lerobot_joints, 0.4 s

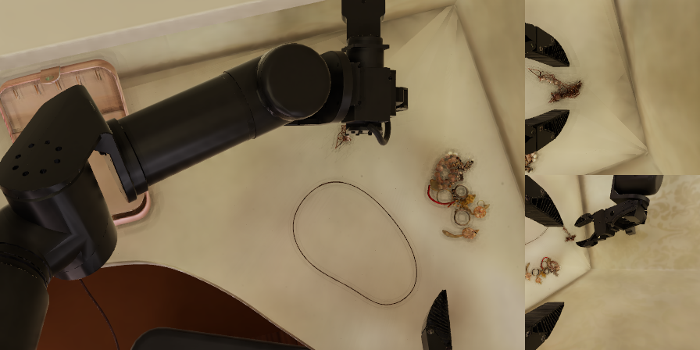R joints 73 -7 -6 -148 -8 -4 4, 259 -229 197, 95 12 -28, 12 -99 -1, 105. L joints -62 4 -78 -61 129 24 69, 499 -81 44, 23 -8 -97, 10 -99 10, 65. Camera 165 13 1076, 21 2 -98, 12 -99 0
{"right_j1.pos": 73.3, "right_j2.pos": -7.1, "right_j3.pos": -6.3, "right_j4.pos": -147.8, "right_j5.pos": -8.0, "right_j6.pos": -4.3, "right_j7.pos": 4.3, "right_grip.pos": 100, "left_j1.pos": -62.1, "left_j2.pos": 4.1, "left_j3.pos": -77.7, "left_j4.pos": -60.9, "left_j5.pos": 128.9, "left_j6.pos": 24.4, "left_j7.pos": 69.4, "left_grip.pos": 62}

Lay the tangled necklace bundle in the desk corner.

{"right_j1.pos": 73.3, "right_j2.pos": -7.1, "right_j3.pos": -6.3, "right_j4.pos": -147.8, "right_j5.pos": -8.0, "right_j6.pos": -4.3, "right_j7.pos": 4.3, "right_grip.pos": 100, "left_j1.pos": -60.4, "left_j2.pos": 15.1, "left_j3.pos": -73.4, "left_j4.pos": -82.3, "left_j5.pos": 133.0, "left_j6.pos": 21.1, "left_j7.pos": 80.3, "left_grip.pos": 69}
